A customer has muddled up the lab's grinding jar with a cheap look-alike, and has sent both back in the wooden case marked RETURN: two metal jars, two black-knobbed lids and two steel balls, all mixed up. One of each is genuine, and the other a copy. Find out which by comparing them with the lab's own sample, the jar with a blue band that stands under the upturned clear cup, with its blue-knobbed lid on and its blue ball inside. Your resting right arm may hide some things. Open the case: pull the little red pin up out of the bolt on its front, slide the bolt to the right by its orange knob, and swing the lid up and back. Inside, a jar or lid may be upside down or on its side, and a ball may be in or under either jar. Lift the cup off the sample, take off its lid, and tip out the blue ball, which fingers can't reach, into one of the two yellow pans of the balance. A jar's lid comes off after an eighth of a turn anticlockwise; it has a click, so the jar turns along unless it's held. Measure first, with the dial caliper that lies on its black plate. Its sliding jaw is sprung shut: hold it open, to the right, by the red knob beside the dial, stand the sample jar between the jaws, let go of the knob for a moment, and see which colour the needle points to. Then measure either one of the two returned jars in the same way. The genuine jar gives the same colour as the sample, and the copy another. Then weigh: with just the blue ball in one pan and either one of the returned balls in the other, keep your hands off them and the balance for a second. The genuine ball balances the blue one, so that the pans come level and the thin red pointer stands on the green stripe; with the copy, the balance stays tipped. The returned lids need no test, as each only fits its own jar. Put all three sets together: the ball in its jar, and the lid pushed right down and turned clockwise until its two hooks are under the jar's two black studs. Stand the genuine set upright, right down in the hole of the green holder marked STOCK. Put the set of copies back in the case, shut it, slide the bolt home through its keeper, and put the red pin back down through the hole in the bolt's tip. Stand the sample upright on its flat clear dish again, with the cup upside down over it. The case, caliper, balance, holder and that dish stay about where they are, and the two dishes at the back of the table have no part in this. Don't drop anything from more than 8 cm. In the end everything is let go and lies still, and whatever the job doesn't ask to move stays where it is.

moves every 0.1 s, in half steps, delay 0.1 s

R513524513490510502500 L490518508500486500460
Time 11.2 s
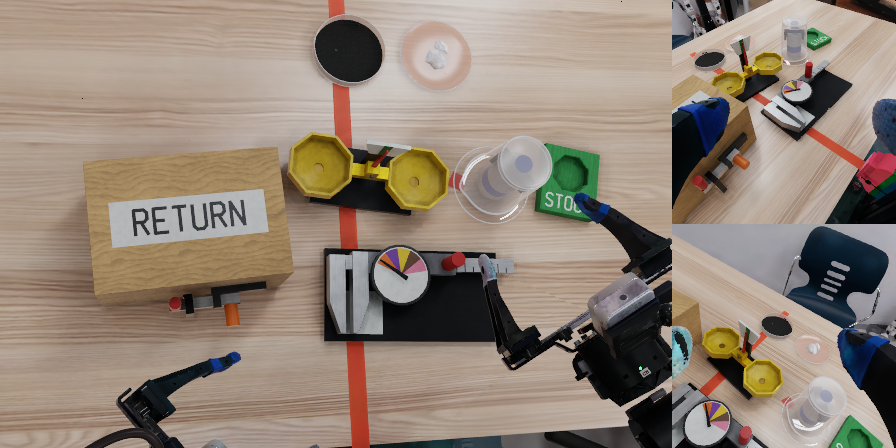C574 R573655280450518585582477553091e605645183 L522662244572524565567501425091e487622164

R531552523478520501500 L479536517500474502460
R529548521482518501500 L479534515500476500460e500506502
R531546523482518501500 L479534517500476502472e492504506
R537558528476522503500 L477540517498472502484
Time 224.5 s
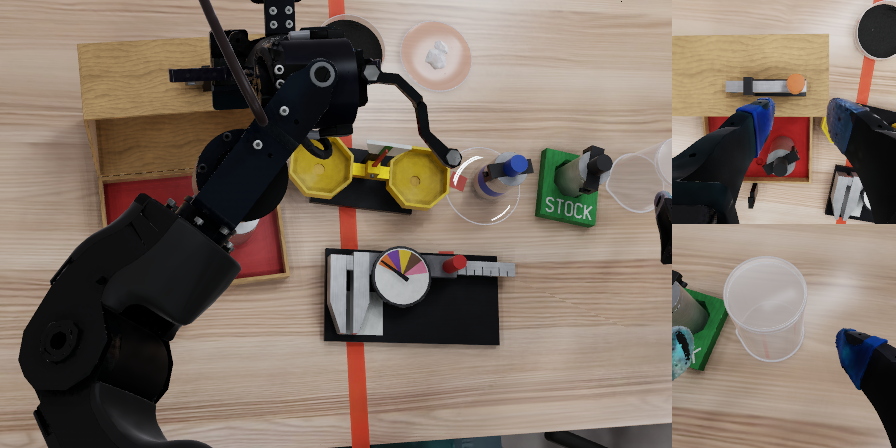C574 R642693300488562578599501515089e637629218 L516666317493589546599501514034e489627250

hold
hold
R495510518 L498520502
R490522538 L496538508
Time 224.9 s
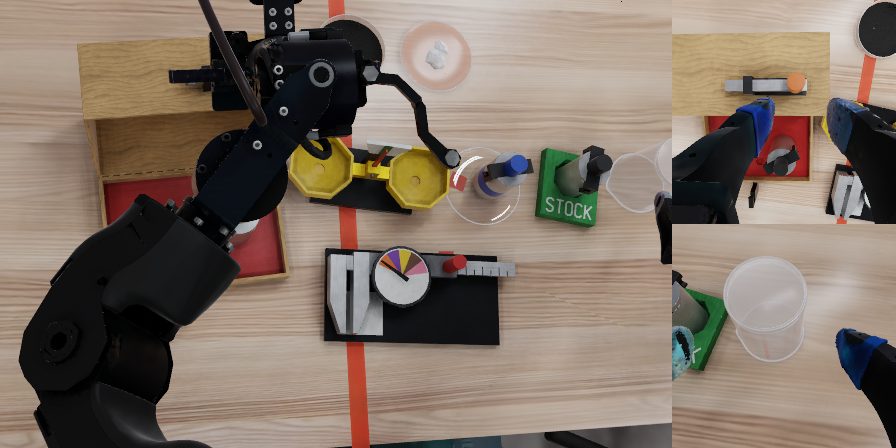C574 R642693301488561578599500515089e636630219 L516666317493589546599501513034e489627249

R490526546 L495546512
R494528542 L495542516
R503518530 L497528514
R503510518 L498520508e520518497
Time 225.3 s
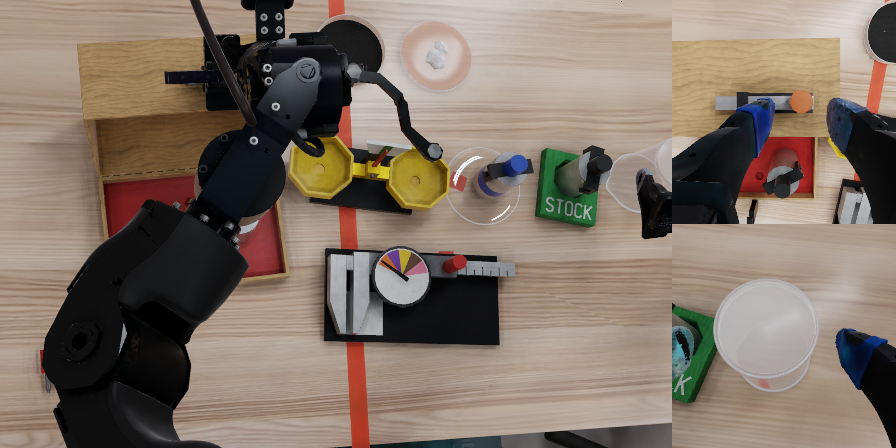C574 R640698308487561578599501515089e630635227 L515673320493589546599502513034e492630249

R506504506500502498469 L500508504e514514497
R502502502498502498469 L502506498
R500502500498500500482
R502502498498500500494
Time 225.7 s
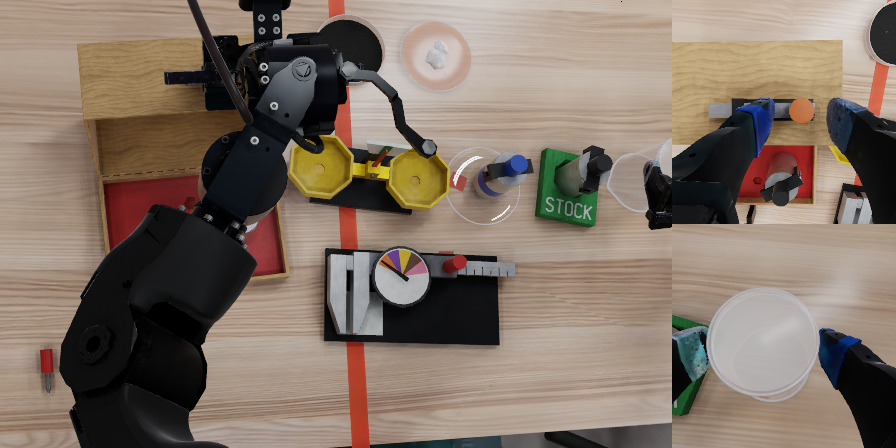C574 R640699311488561578599501514064e628635230 L515676321493589546599501513034e494632249

R500500500500500500494
R500500500500500498495
R502482498500500498504 L500498500500500500475
R502460500 L500498500500500500475
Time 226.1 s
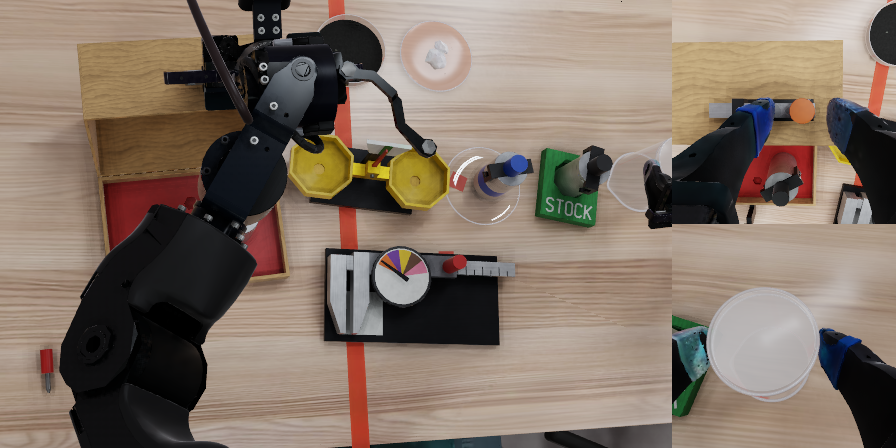C574 R640699311488561578599501515064e629635230 L515676321493589545599501513029e494632249

R506438498 L500498500500500500486
R506424500 L500498500500500500493
R500438500 L500500500500500500493
R498440500 L500500500500500500493e510510496
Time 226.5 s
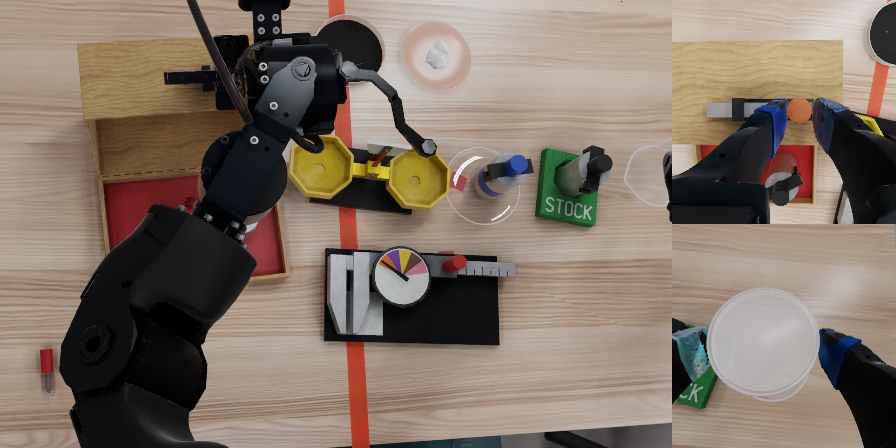C574 R640688311489562578599500514064e635630224 L515676321493589545599501513017e494632249

R498434498 Le512512497
R504438500 L504502500
R480448501
R454456496
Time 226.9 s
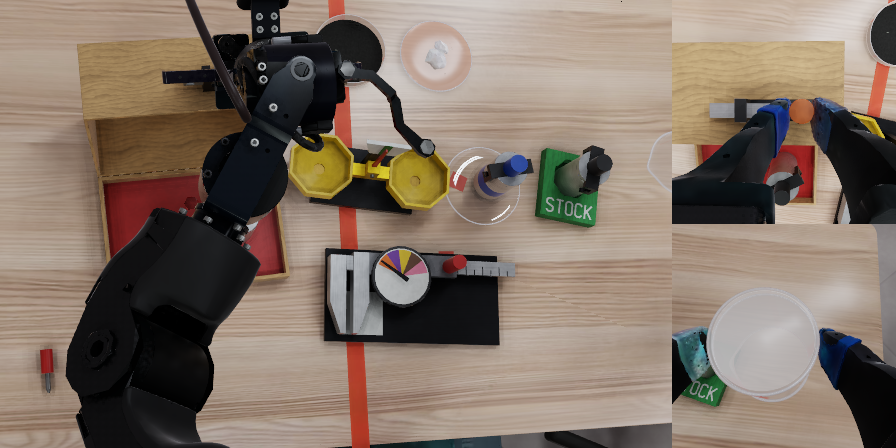C574 R640677311488561578599500515064e639625220 L515676321493589545599501514014e495633248

R452460498 L502500500500500500505
R448480496
R438494495
R424500494
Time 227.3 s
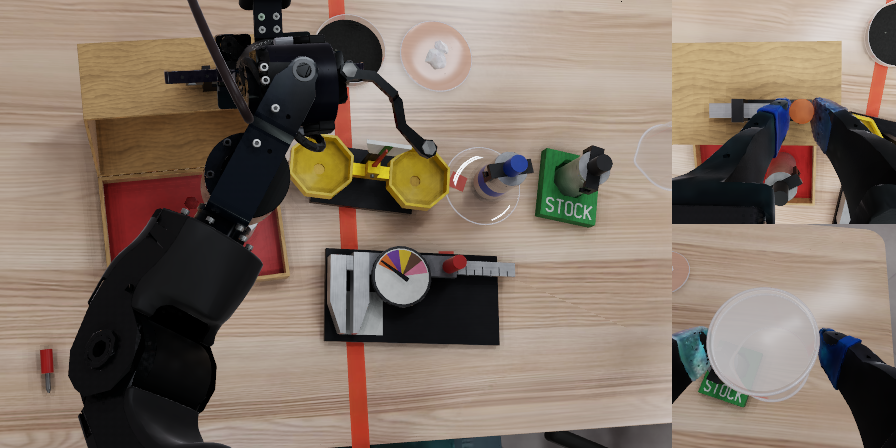C574 R631671310490561578599500513064e641622218 L515676321493589546599501514014e495634248

R420500494e488528499 Le510510496
R418502492e484532501 Le512512497
R420498494
R426496497
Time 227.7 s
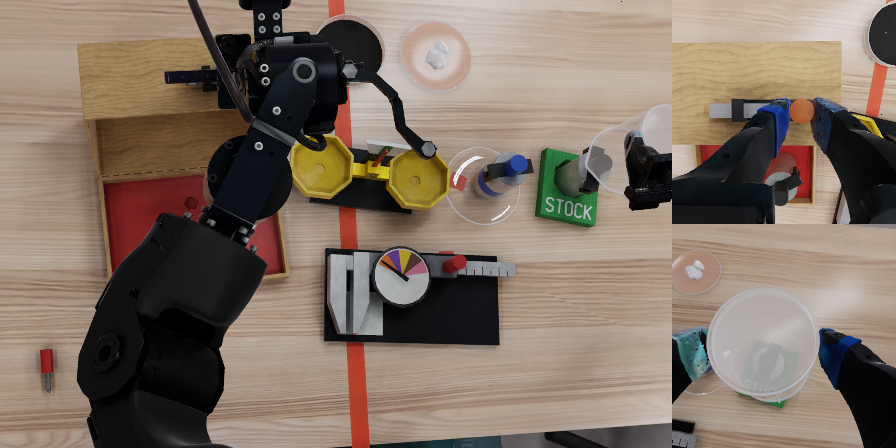C574 R616671309490562578599499514064e638626218 L515676321493589546599501514014e497635248

R424498498
R426498499
R450496500
R462498498
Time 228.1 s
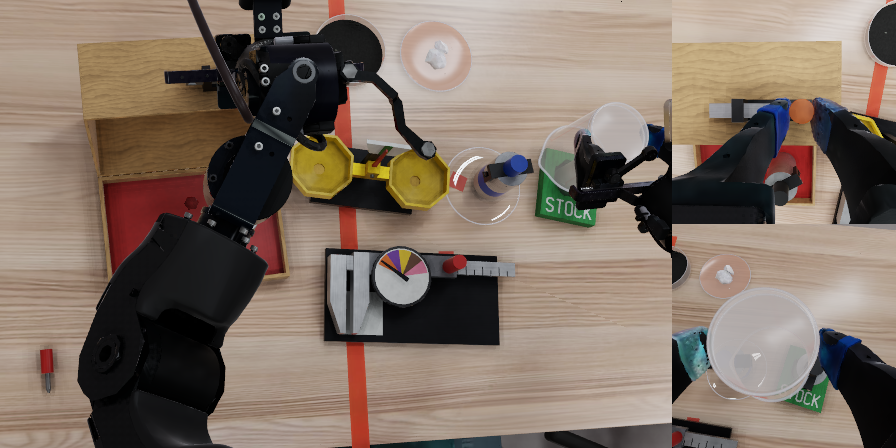C574 R603671308489562578599500514064e635631221 L515676321493589546599501513014e497635248

R468504499
R462506498
R470504499 Le510508496
R478500501 Le510510496
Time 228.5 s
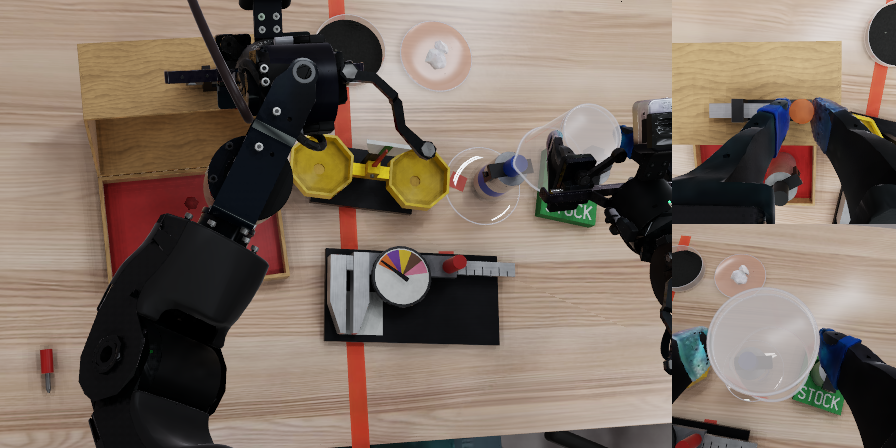C574 R597672308489562578599500514064e633634222 L515676321493589546599501513014e497635248

R482500501
R482500501e484518499
R482500499e484518497
R484502499
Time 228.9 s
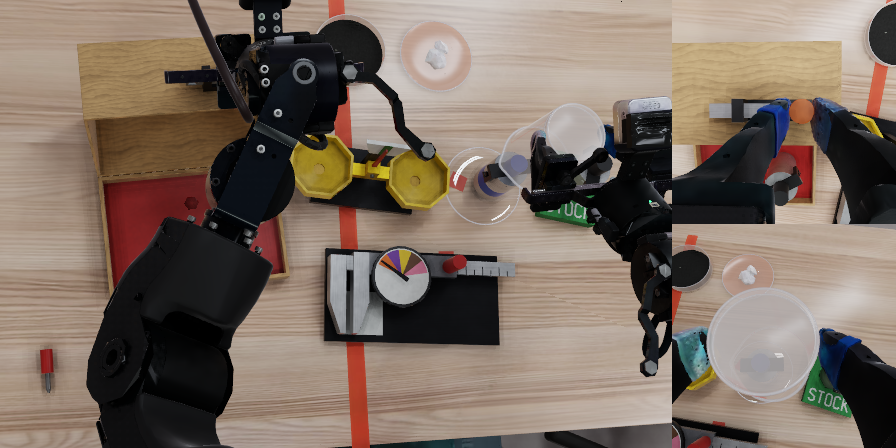C574 R593673308489561578599499514064e630636223 L515676321493589545599501513014e498636248

R486502499
R492502500
hold
hold
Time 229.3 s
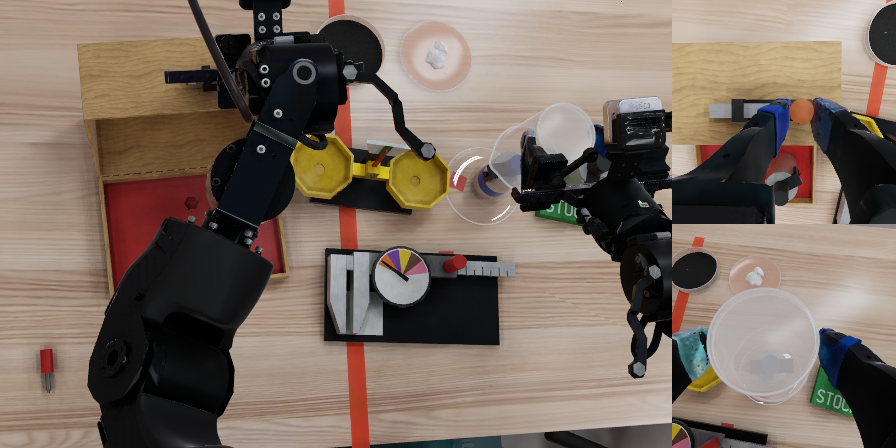C574 R590673308489561578599500514064e628638224 L515676321493589546599501513014e498636247

hold
R498508498492500500500 L502496490504500500500
R496516498486500499500 L503490480
R498530502492500500500 L502486462510500500500
R500546502 L500482452514500503500
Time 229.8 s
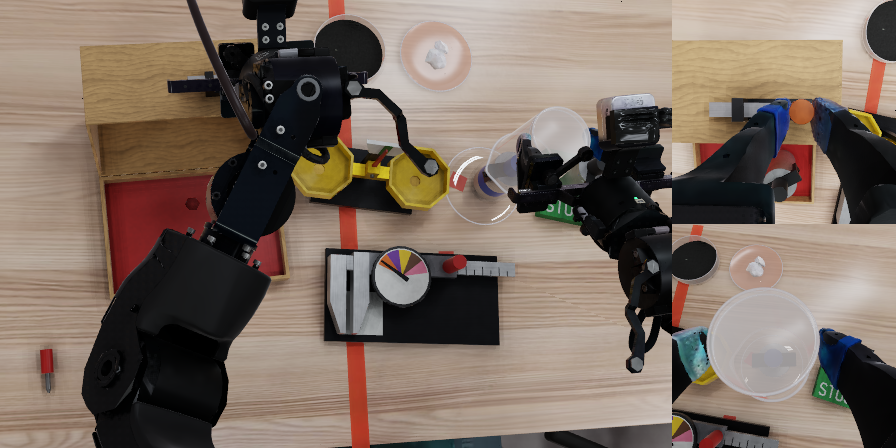C574 R590675308489565575599500514064e628638224 L516675318494588548599500513014e497638245

R500554498 L499486440516498503500
R500556496 L503490432518500503500e483542431
R500538498e480518491 L502494448512500503500e501538442
R500536498e480518491 L503502446510500500500
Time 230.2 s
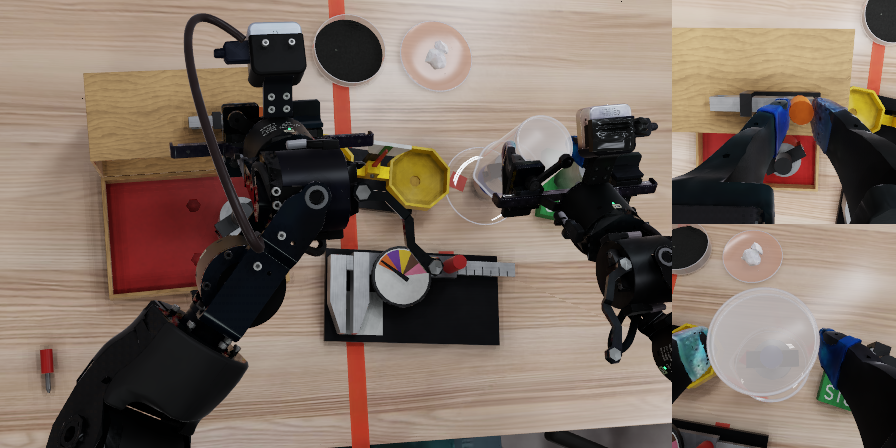C574 R590684308489566575599500515064e625641224 L517673306492582557599501513014e491645233

R500540500 L507508436510500500500
R504538500 L503508440510500500500e503528430
R502528498 L505518440508500502500e516530425
R500522498 L507526434508498500500
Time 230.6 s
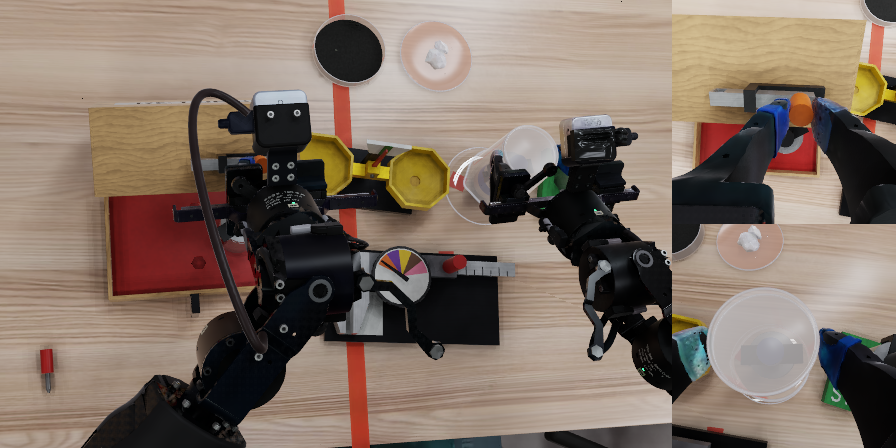C574 R590691308489566574599500514064e622644223 L518674295491577563599501513014e492650221

R500518500 L507528440
R500518498 L509536442502500500500e522512421
R500518500 L509544440504502502500e532510409
R498518498 L509548440
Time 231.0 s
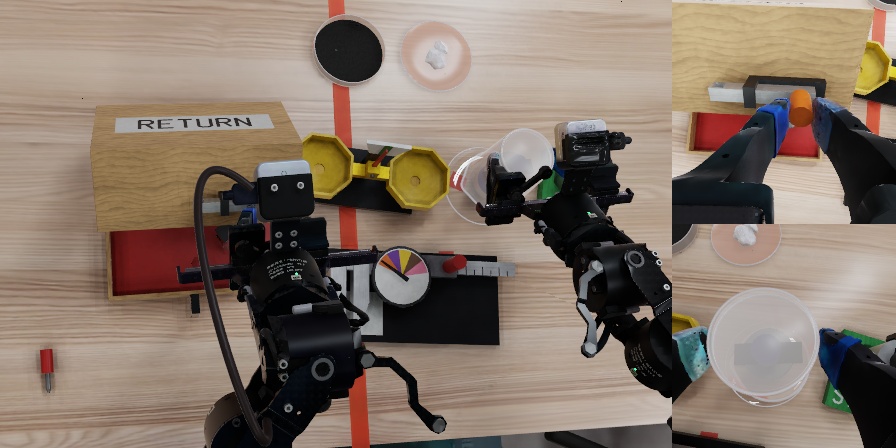C574 R590694308489566575599500514064e620645223 L519678285490572569599500514014e495653206

R498514498 L509558444494500500500
R500512500 L509564446498500500500e533494431
R500510500 L509568446494500500500e543494434
R498504500500500500526 L504578450490498500500
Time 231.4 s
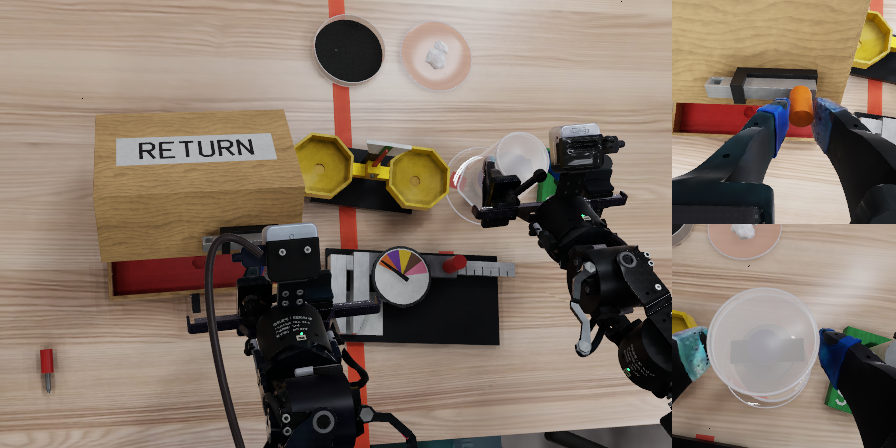C574 R590697308489566574599500514064e619645223 L522687276491569572599499513014e500653193

R498500500502500500526 L502572464
R498500500500500500517 L499558472e529496477
L499556478e531498485
L501556484
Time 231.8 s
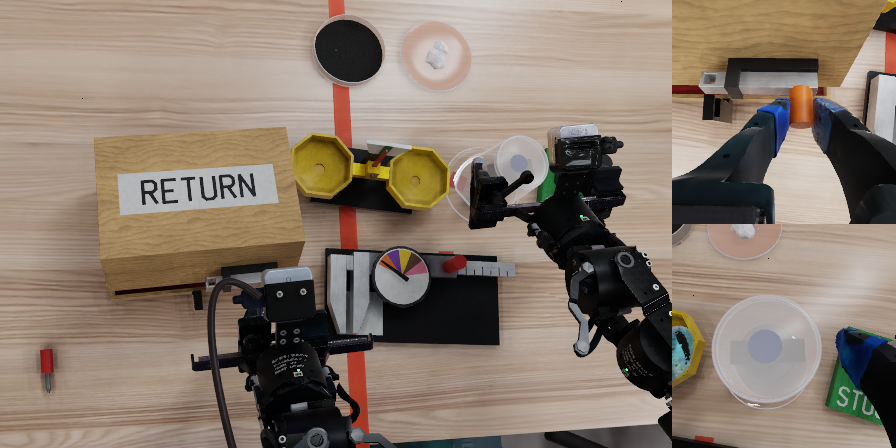C574 R590697308489565575599500514089e619645223 L523699270491571570599499513014e506651185

R501492488 L497554488
R503482476 L496542494
R505476472 L496522498
R509478474 L496510498
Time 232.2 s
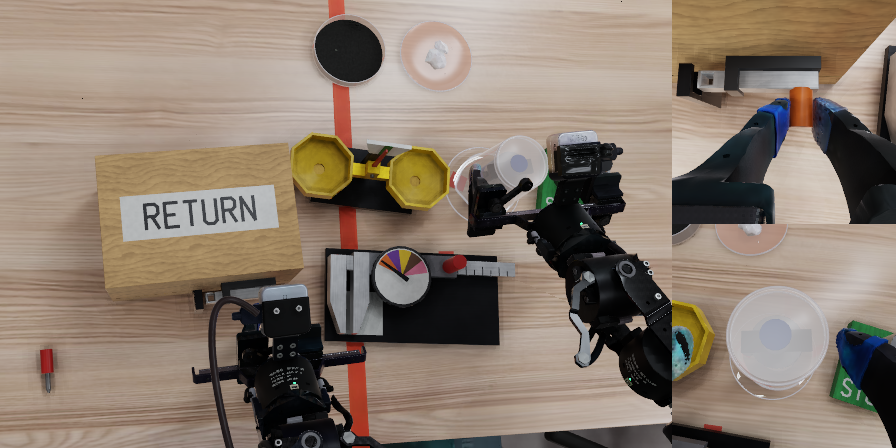C574 R589695305489566574599500515089e621645222 L523707268491571570599500513014e508651185

R507480480 L496506498
R507484482 L496506498
R507488484 L496506500
R507490488 L496506500
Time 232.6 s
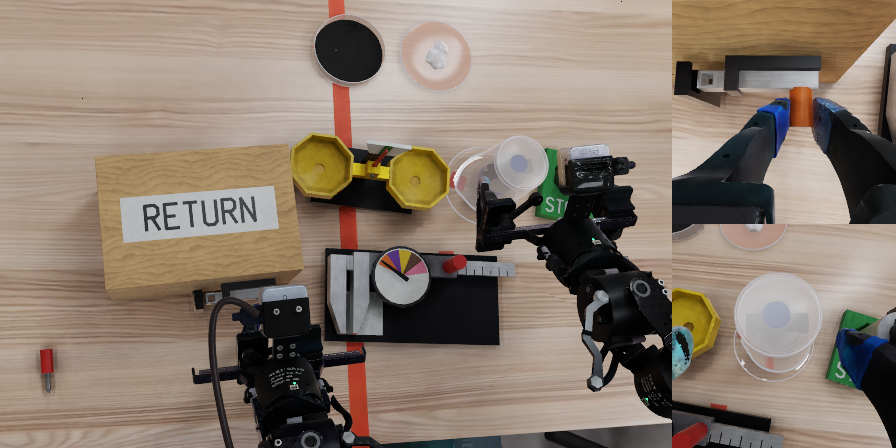C574 R589692301489566574599501515089e624643218 L523707268491571570599500513014e509651185

R509490488 L496506498
R509490488 L496506498
R507490488 L496506498
R506494494 L496506500
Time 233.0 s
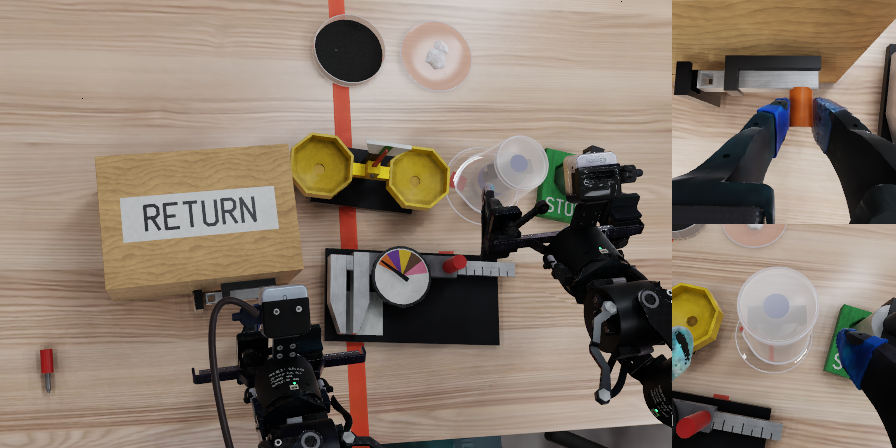C574 R590690299489566574599501515089e625642217 L523707268491571570599500513014e509651185

R506498498e498502492 L496506500
R506500500e496504492 L496506498
L496506498
L496506498
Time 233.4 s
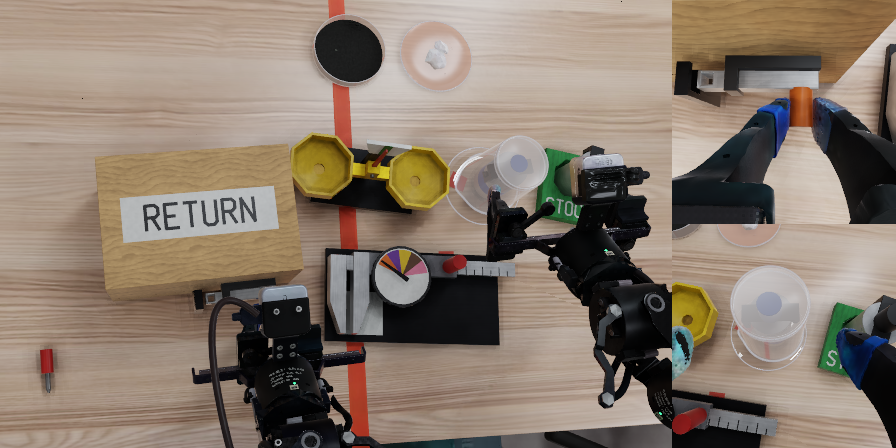C574 R591690298490566574599500514089e626642216 L523707268491571570599500513014e509651185

L496506500
L496506500
L496506498
L486506497
L478506497
L472504497
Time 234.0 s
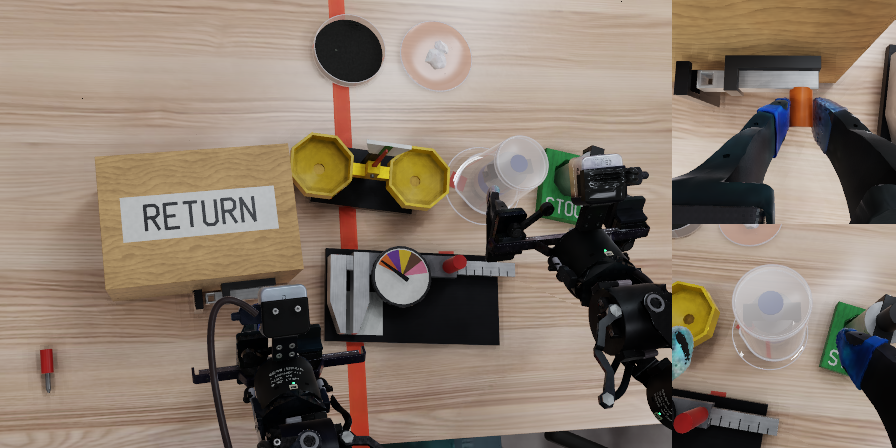C574 R591690298489566574599500514089e626642216 L523707268492571570599499513014e508651185

L468502497
L472502497
L474502497
L474502497
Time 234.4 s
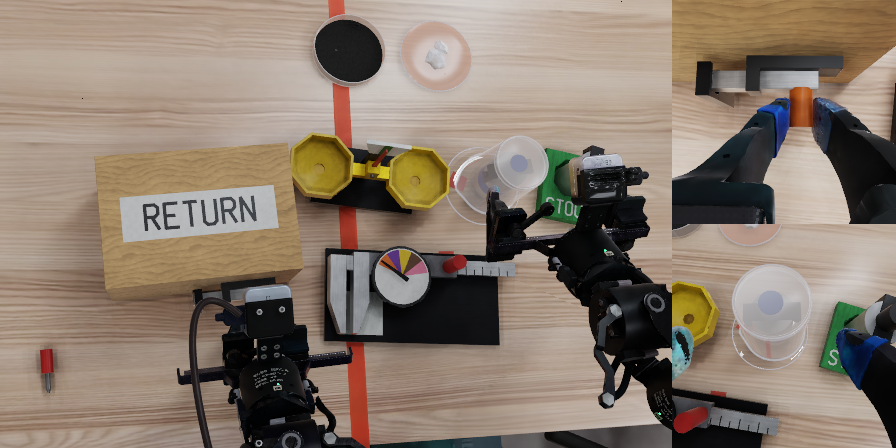C574 R591690298489566574599500514089e626642216 L520707267492571570599498513014e506651184

L474502497
L478502497
L484502499
L486502499
